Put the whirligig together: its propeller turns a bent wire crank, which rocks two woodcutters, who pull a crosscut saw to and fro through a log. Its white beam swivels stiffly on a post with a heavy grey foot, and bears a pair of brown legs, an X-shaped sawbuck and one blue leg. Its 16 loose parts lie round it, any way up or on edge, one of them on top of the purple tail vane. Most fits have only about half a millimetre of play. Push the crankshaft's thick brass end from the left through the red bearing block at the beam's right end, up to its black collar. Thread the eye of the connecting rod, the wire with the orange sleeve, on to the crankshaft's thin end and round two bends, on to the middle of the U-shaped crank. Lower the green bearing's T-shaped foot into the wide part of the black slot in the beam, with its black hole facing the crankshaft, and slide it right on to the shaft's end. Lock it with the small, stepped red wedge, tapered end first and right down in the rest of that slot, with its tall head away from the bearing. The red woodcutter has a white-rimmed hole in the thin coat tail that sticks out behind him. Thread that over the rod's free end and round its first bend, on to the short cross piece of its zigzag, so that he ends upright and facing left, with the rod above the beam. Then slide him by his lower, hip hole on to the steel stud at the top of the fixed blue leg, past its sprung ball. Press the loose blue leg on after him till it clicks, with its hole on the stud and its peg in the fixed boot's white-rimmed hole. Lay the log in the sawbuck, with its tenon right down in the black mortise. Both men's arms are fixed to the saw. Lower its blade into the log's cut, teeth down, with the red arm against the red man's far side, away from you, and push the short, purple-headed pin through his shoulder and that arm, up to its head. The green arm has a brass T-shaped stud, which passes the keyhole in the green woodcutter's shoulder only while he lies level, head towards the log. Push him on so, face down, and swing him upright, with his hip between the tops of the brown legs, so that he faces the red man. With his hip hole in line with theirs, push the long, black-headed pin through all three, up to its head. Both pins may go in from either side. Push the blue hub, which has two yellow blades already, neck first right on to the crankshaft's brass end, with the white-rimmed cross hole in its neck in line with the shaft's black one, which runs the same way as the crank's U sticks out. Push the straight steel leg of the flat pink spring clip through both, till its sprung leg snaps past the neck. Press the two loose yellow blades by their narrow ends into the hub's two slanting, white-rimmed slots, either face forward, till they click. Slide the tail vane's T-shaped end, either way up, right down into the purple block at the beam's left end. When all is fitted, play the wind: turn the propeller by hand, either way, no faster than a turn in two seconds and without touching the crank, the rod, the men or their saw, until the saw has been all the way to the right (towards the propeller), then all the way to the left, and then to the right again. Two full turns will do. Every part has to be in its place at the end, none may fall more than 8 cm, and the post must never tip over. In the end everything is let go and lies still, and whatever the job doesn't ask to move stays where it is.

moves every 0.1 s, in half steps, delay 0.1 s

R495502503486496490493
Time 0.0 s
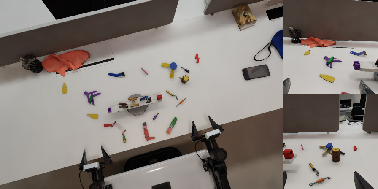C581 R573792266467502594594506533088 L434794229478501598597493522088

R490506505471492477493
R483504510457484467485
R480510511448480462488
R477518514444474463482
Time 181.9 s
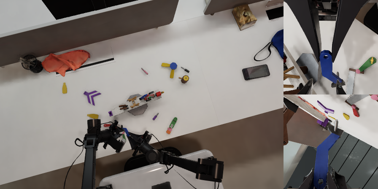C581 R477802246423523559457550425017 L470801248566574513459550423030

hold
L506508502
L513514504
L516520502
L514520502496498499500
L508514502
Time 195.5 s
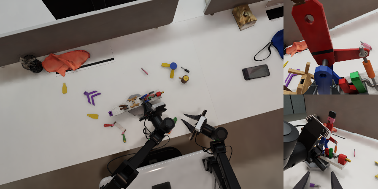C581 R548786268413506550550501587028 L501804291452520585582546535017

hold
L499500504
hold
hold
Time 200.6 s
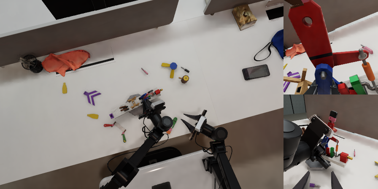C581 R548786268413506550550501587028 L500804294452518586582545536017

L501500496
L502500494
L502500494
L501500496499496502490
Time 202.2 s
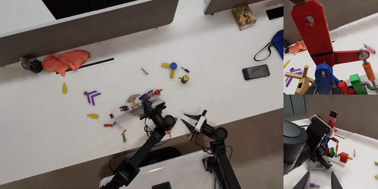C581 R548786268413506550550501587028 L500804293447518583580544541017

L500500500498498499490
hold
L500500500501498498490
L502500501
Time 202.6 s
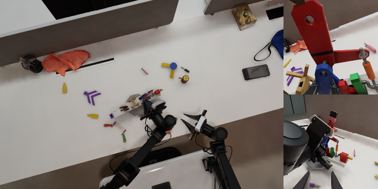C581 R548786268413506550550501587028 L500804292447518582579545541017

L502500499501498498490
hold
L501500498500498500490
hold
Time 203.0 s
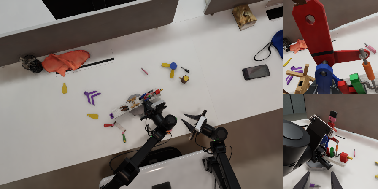C581 R548786268413506550550501587028 L500804292446519582579544542017

hold
L501500498498496499490
hold
hold
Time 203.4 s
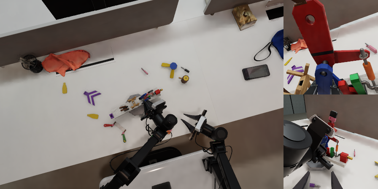C581 R548786268413506550550501587028 L500804292445519581579544543017

hold
hold
L499500502
L499500504
L499500504
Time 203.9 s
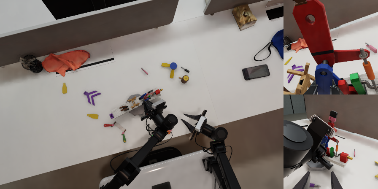C581 R548786268413506550550501587028 L501804292444519581578544544017

L498500506502502501490
L496500507
L498500508
L496498507
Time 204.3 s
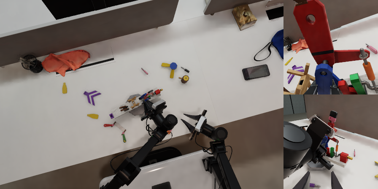C581 R548786268413506550550501587028 L500804292444517581578544544017

L495500509
L495500511
L495500511
L495500511
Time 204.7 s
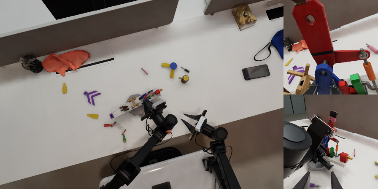C581 R548786268413506550550501587028 L500804292444517581578545544017

L495500511
L494500513
L494500513501500498490
L495498511
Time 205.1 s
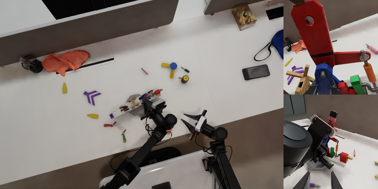C581 R548786268413506550550501587028 L500804293444518581578544544017

L495498509
L496500507
L496500507
L498500506
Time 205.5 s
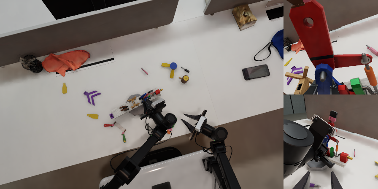C581 R548786268413506550550501587028 L500804294444517581578543545017

L498500506
L496500505
L499500504
L499500504
hold
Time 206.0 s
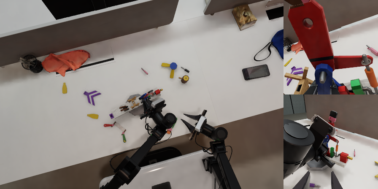C581 R548786268413506550550501587028 L499804294444517581578544545017

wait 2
L499500502500502500514
L499500502500502500512
L499500502500502500510
L511498497
L514498496
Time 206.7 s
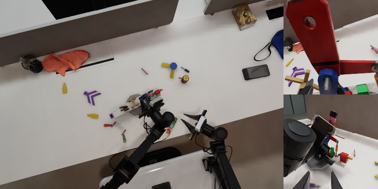C581 R548786268413506550550501587028 L497804295443517580577545545028

L511498497
L510496493
L512496487
L516494482
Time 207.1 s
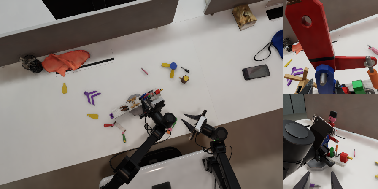C581 R548786268413506550550501587028 L500804294445518581578545544028

L512492479
L507492481
L504492485
L504494487
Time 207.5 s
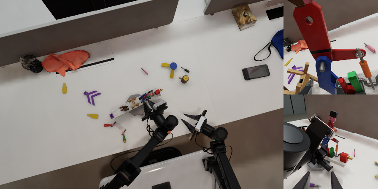C581 R548786268413506550550501587028 L502804291445518582578545543028

L506492487
L506492485
L506490487
L500490492
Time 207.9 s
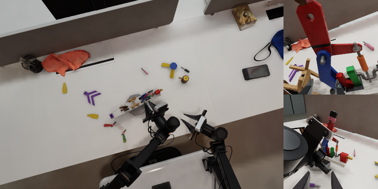C581 R548786268413506550550501587028 L504804289445518582578545543028

L497492497
L496492499
L496494499
L496494499
L498494499
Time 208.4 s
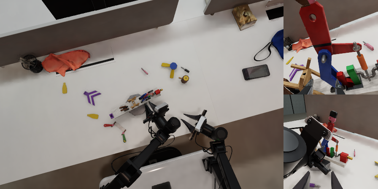C581 R548786268413506550550501587028 L503803288445518581578545543028

L498496499
hold
hold
hold
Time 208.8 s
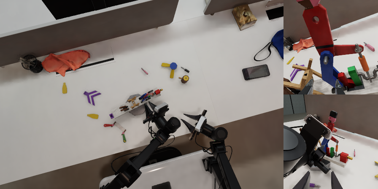C581 R548786268413506550550501587028 L503802288444517581578544544028

hold
L499488487
L499474475
L499460460500500500505
L497458453498500499505
L491454445498498499507
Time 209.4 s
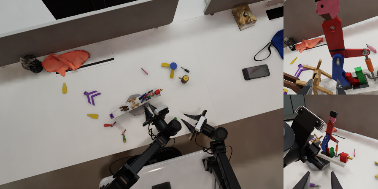C581 R548786268413506550550501587028 L503795283445518581579543544032

L486448440498498501505
L482446441499500502506
L481448444
L477456450499500502505
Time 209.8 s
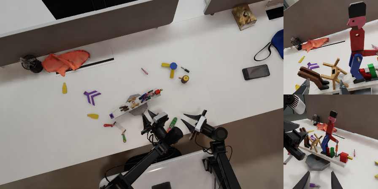C581 R548786268413506550550501587028 L500784272444518581579543544039

L477460450
L462476466496494491505
L447494483493490479500
L424528505485480456506
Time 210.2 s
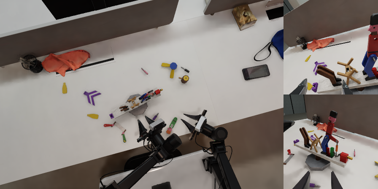C581 R548786268413506550550501587028 L493778265443522579580539546045

L407554519478472438500
L406566515479462427506
L413564504480458426500
L426558489484454427506
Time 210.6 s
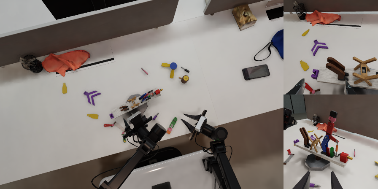C581 R548786268413506550550501587028 L475786269442554561577512563052

L433552481485452429505
L441542473486448432506
L447538468486446432500
L457530463486444434506
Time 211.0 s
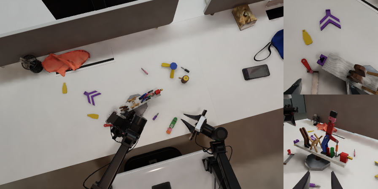C581 R548786268413506550550501587028 L462792266454580539551488585059

L464524459485442435500
L475514457487440438500
L480508455487438438500
L486500454486436440500
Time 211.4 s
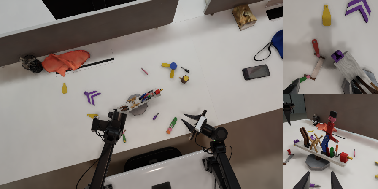C581 R548786268413506550550501587028 L454794259477595520508482598063

L490494455486436440500
L499494468485438442500
L504496480485438444500
L520536531488460461500
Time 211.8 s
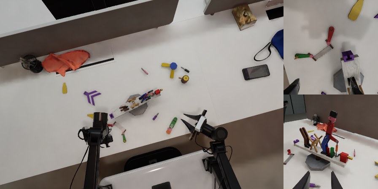C581 R548786268413506550550501587028 L450791255505599511463492592063

L531576573490478476500
L539594590494494486500
L535586581498498491500
L529564558
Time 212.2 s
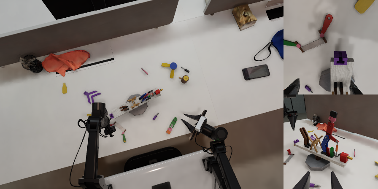C581 R548786268413506550550501587028 L454805268513599507453499589063

L525552543
L521540529
L518540524
L516540517
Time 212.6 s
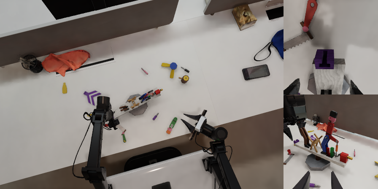C581 R548786268413506550550501587028 L456813275513599508453499588063

L517540513
L517542505
L515544500
L511532499
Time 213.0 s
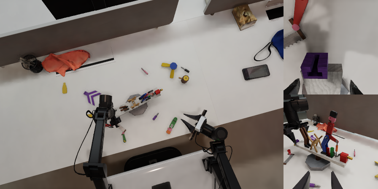C581 R548786268413506550550501587028 L458819277513599508453499588063

L509518498
L509510496
L508510494
L508510494
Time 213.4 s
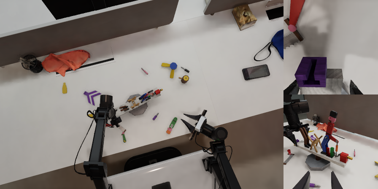C581 R548786268413506550550501587028 L458821277513599509453499588063

L507508496
L505506497
L503502497
hold
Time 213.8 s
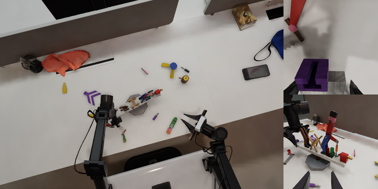C581 R548786268413506550550501587028 L459822277514599507453500588063

hold
L501500498500500500479
L500500500500500500479
L500500500500500500487
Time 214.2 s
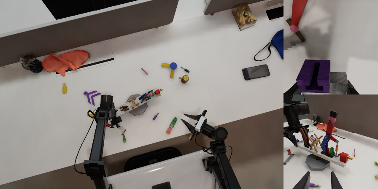C581 R548786268413506550550501587028 L459822277514599507453501588051

L499498502500500500492
L499498502500500500492
L499498502500500500492
hold
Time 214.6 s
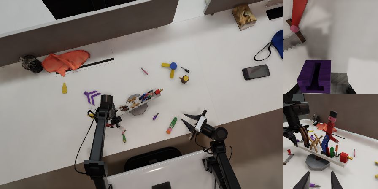C581 R548786268413506550550501587028 L459822277514599506454501589051

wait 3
L497498510502508501490
L495498517502516501490
L493498523502522499490
L495498526502522499490
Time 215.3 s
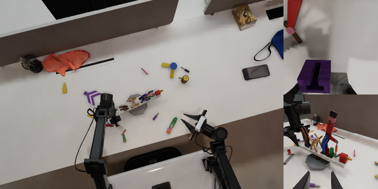C581 R548786268413506550550501587028 L458822279513599505460501592051

L499498516501516498490
L500498515501514498490
L500498515502514499490
L500498515501514496490
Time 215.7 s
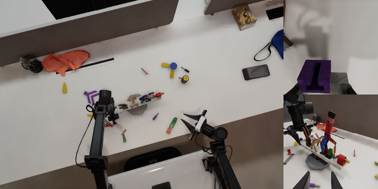C581 R548786268413506550550501587028 L457822282514599504469501595051

L500498515501514496490
L502498515501516496490
L505498512501512496490
L506498508501508496490
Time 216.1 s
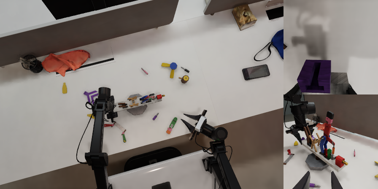C581 R548786268413506550550501587028 L456822284514599503476501597051

L505498504
L506498502
L506498500
L506498500
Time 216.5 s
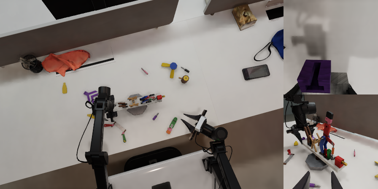C581 R548786268413506550550501587028 L456822285514599502477501597051

L506498500
L506500500
L506500502
hold
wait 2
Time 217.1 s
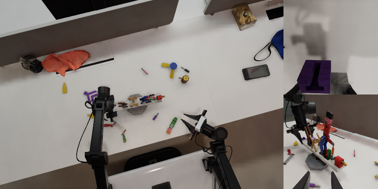C581 R548786268413506550550501587028 L456822285515599503478501598051

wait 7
L500500500
hold
L500500500500500500515
L500500500500500500515
L492502500499498504511
L480504498499498510500
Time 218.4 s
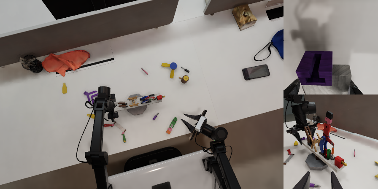C581 R548786268413506550550501587028 L459821285520598503479501598064

L482504499499498510500
L488504499498498508500
L492502498
L495492496
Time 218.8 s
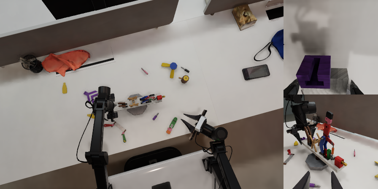C581 R548786268413506550550501587028 L457821285516599503479501598064

L494482498
L492468498
L490460497
L491460495
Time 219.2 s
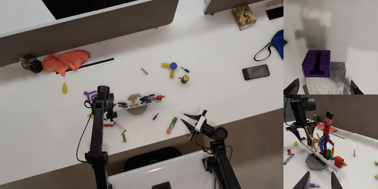C581 R548786268413506550550501587028 L456816285516599504478500598064

L491464493
L494482492
L498494493
hold
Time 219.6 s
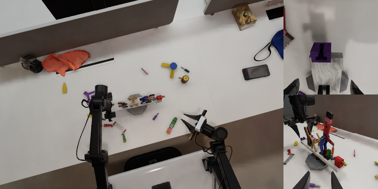C581 R548786268413506550550501587028 L455811285516599503478501598064

hold
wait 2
R503502526497502495500 L496482501509508496500
R507502550495506488500 L491464502521516493500
R514508583493508475507 L485430500541530489500
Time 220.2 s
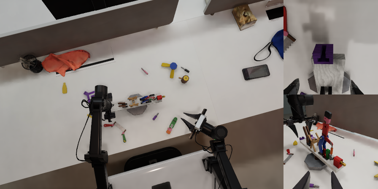C581 R549785272414509550551501586028 L454810284517598505482499598064

R520516605491508466507 L484406499556540487500
R529536616486506461510 L485402494565546492500
R533548616485502458507 L486410490570550497500
R538560607483496458509 L489430495572552504500
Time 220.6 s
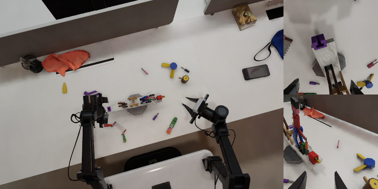C581 R553789295421531552554496584040 L451794280527591532506466594064

R541566597482490460507 L490444505574550509500
R544576579480486461509 L491458508575548515500
R547580568479482463506 L494460507577548520500
R549584554476478468500 L495460496578546524500
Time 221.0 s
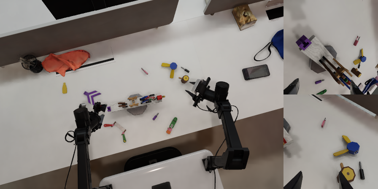C581 R561801313428555542546493588050 L448788277535574558533433566064

R549586541477474473500 L496460491579544529500
R537580525479476479500 L499460481577540535500
R524570517484478485500 L503462474576538538500
R508552517490486493500 L506464464575536542500
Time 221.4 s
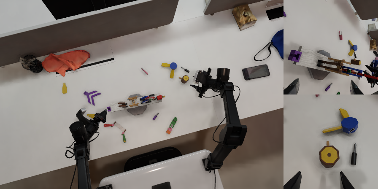C581 R570817322433570525534499594050 L448785271539552576558422524064

R494540519494492498500 L508468459577534545500
R491518510 L510472449576532549500
R491504502 L514474444575530551500
R497496497 L518480437574526552500
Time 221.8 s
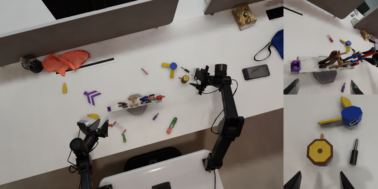C581 R569822325433571522531500595050 L449784261544529585577439481064

R497498495 L521486433572524554500
R497498495 L524490432568520555500
R497498495 L525492434564518554500
R497498495 L523492448551514542500
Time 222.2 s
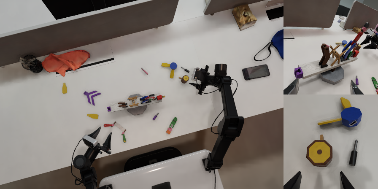C581 R569822325433571522531500595050 L453786247548510587586477455064

R499498498 L517492461539510532500
L510490480524506519500
L504490493514504510500
L502490499507502504500
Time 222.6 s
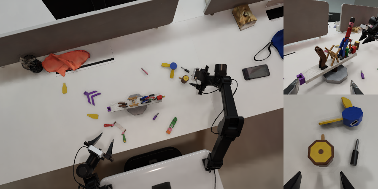C581 R569822325433571521531501595050 L454786243550504586586496450064

L502492499506502502500
L502494499506502502500
L502494499
L502494499
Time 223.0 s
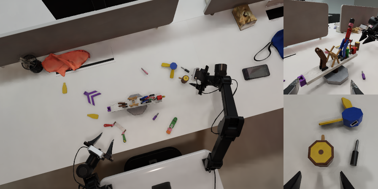C581 R569821325433571521530501595050 L454785243551502586586497450064

L502496499
hold
hold
hold
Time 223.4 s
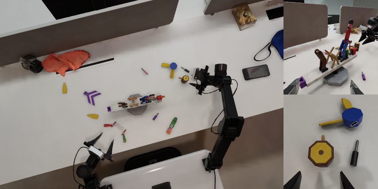C581 R569821325433571521530501595050 L455785243551502586586498449064

hold
R491510502
R480520505
R476524505
R480522505
R486520506
